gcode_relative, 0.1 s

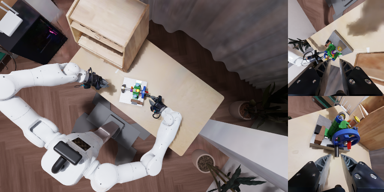R 492 -168 86, 9 74 -66, 80 35 49, 28. L 394 137 215, 24 -63 -74, 41 76 -51, 21. Camera 429 -148 1280, 4 3 -100, 58 -81 0

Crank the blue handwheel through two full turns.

T1 G91 G1 X-2.1 Y-10.4 Z15.3 A0.0 B0.0 C0.0 S27.9
T2 G91 G1 X0.0 Y0.0 Z0.0 A0.0 B0.0 C0.0 S21.5
